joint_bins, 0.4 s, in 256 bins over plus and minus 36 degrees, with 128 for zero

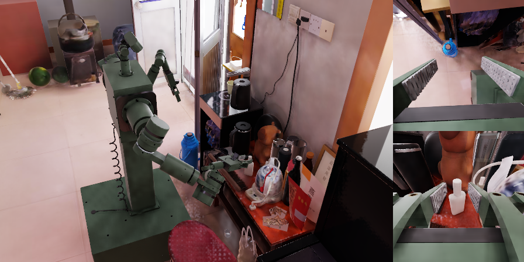R joints 146 -61 -26 83 -41 -50 -53, 596 -187 128, 88 32 -34, 35 -94 0, 45. L joints -110 -87 109 -138 -7 140 -23, 392 436 249, 27 0 -96, 0 -100 -1, 85. Camera -251 -1517 1385, 31 77 -56, 93 -37 0

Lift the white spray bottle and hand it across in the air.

127 118 131 107 127 139 134 139 128 128 128 128 128 128 128 255
